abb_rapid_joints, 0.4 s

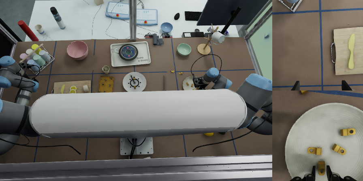R joints 50 -97 96 -56 122 -47, 406 -586 25, 0 -1 -100, 99 12 0, 28. L joints -87 -80 -104 -80 -135 4, 390 809 215, -13 2 -99, -4 -100 -2, 88. Camera -165 23 1438, 37 -2 -93, -4 -100 1
T_ROB_R: MoveAbsJ [50.5,-97.4,96.4,-56.4,122.3,-47.2], vmax, fine, tool0;
T_ROB_R: g_MoveTo 27.5;
T_ROB_L: MoveAbsJ [-86.7,-80.4,-104.0,-80.3,-135.2,4.0], vmax, fine, tool0;
T_ROB_L: g_MoveTo 87.7;

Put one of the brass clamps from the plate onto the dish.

T_ROB_R: MoveAbsJ [50.4,-97.2,96.2,-56.2,122.2,-47.1], vmax, fine, tool0;
T_ROB_R: g_MoveTo 0.5;
